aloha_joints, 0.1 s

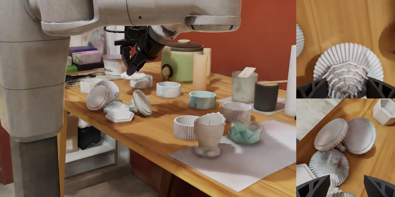R joints 4 -34 -10 -120 39 11 50, 303 8 139, -12 67 -73, 82 48 31, 37. L joints 145 52 -136 -97 -40 30 -64, 424 185 109, 0 0 -100, -98 18 0, 45. Camera -332 -934 377, 57 78 -27, 81 -59 1
[2.528, 0.905, -2.373, -1.693, -0.692, 0.530, -1.123, 0.50, 0.074, -0.597, -0.178, -2.092, 0.676, 0.191, 0.874, 0.42]

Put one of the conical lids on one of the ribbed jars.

[2.566, 0.885, -2.345, -1.493, -0.749, 0.625, -1.149, 0.00, 0.065, -0.838, -0.185, -2.007, 0.578, 0.162, 0.853, 0.41]
